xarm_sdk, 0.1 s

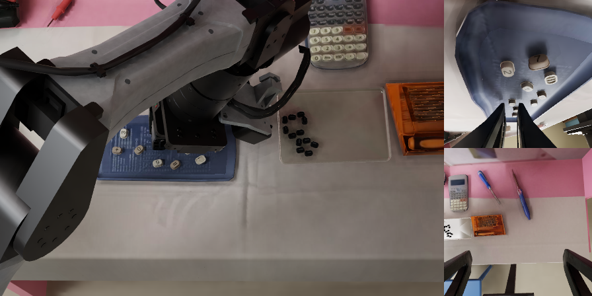R 278 -359 303, 48 1 -87, -1 -100 -2, 98. L 299 91 21, -11 44 -89, -99 -16 4, 16. Camera -6 -1 835, 34 3 -94, 1 -100 -3
right.set_servo_cartesian([277.9, -358.8, 302.6, -179.0, -29.0, -1.3])
right.set_gripper_position(850)
left.set_servo_cartesian([298.8, 91.4, 21.4, 177.7, 26.8, -81.7])
left.set_gripper_position(136)

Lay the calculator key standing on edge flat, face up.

right.set_servo_cartesian([277.9, -358.8, 302.7, -179.0, -29.0, -1.4])
left.set_servo_cartesian([306.7, 78.9, 57.2, 183.2, 22.0, -78.4])
left.set_gripper_position(250)
